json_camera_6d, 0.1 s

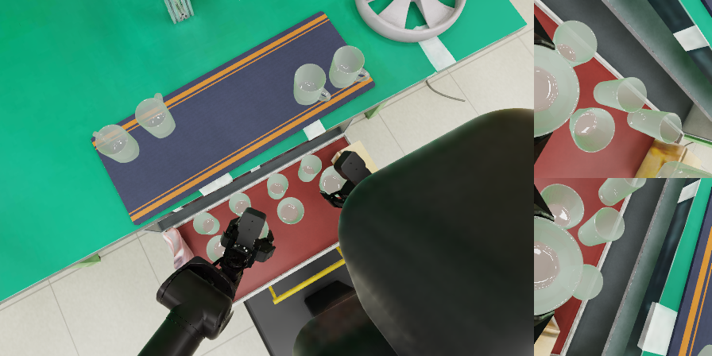R 169 9 884, -46 -18 87, 60 -78 15, 78. L -34 132 905, 21 -37 90, 93 36 -7, 78. Camera 828, 0 -20 -98
{"right": {"position": [0.169, 0.009, 0.884], "rotation": [-0.654, -0.592, -0.471, 0.600, -0.785, 0.153], "gripper": 0.078}, "left": {"position": [-0.034, 0.132, 0.905], "rotation": [0.303, -0.855, -0.421, 0.930, 0.363, -0.067], "gripper": 0.078}}

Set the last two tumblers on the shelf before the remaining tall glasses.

{"right": {"position": [0.168, 0.025, 0.918], "rotation": [-0.659, -0.589, -0.467, 0.593, -0.789, 0.159], "gripper": 0.067}, "left": {"position": [-0.031, 0.141, 0.932], "rotation": [0.301, -0.858, -0.416, 0.929, 0.362, -0.074], "gripper": 0.067}}
